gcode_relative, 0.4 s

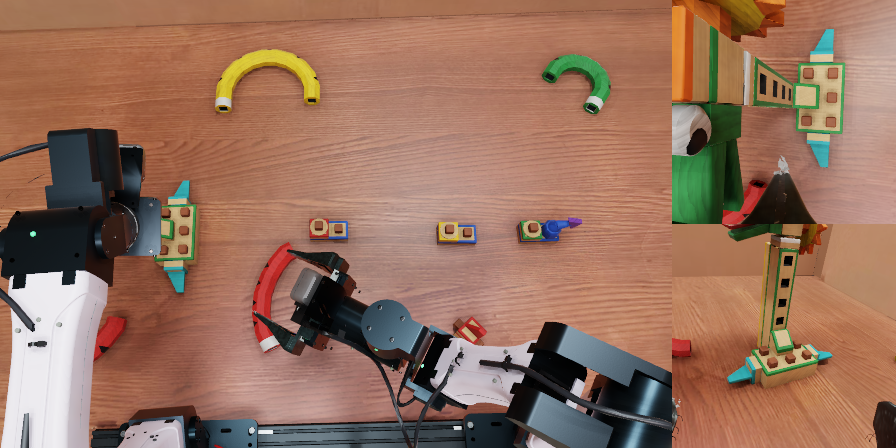R 203 107 159, 49 86 -14, 87 -47 13, 92. L 273 295 234, 40 21 -89, 4 -98 -21, 0. Camera 19 24 908, 34 1 -94, -2 -100 -1

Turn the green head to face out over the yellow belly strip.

T1 G91 G1 X0.5 Y-0.4 Z0.7 A-0.2 B-0.1 C0.0 S91.8
T2 G91 G1 X0.8 Y-0.3 Z0.3 A-0.1 B-0.3 C0.0 S0.0
